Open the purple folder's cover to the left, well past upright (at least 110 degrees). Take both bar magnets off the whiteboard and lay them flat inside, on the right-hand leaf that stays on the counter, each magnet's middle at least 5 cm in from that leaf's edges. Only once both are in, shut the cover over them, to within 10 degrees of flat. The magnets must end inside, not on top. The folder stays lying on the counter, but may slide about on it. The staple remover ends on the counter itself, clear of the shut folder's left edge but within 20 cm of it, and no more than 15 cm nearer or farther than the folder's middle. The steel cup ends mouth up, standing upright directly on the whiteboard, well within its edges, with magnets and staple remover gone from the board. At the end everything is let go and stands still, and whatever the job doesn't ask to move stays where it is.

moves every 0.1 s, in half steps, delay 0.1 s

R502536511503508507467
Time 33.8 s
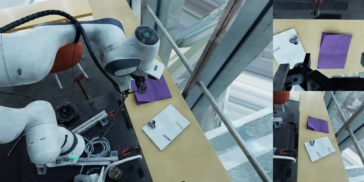C559 R500652356490597520464478591088e399565294

R506570520507516516467
R511622537511530525470
R519660547516540532481
R522684553517546538491
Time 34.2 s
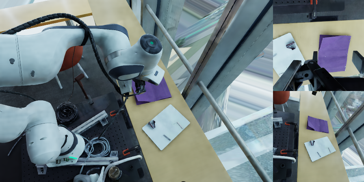C559 R500662359485596524473472592059e405565296

R526692554516548540500
R527692557516548540500
R529690557514548540500
R531686559517546538500
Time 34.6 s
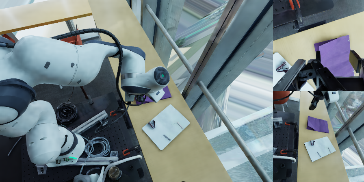C559 R501690367473589537502462592054e425567305

R537686560517546538500
R541686561517544538500
R543688560517544538500
R543676558518542534500
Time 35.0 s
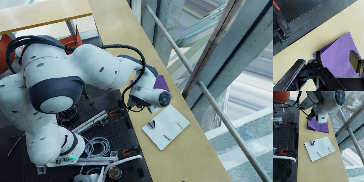C559 R502717374466579551531458585054e448577315

R542664555516540530500
R539638549515534526500
R538614544512528521500
R534580535511522515500
